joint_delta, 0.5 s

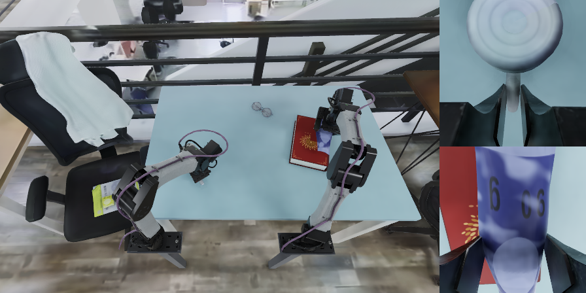R joints -16 117 103 -46 2 1, 464 -440 125, 48 -17 -86, -31 -95 2, 69. L joints -40 95 62 -50 -24 -72, 259 137 57, 36 23 -90, 56 -83 1, 17. Camera -181 30 974, 55 1 -84, 1 -100 -1

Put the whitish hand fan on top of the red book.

R490538467555477482460 L490537495534459484483
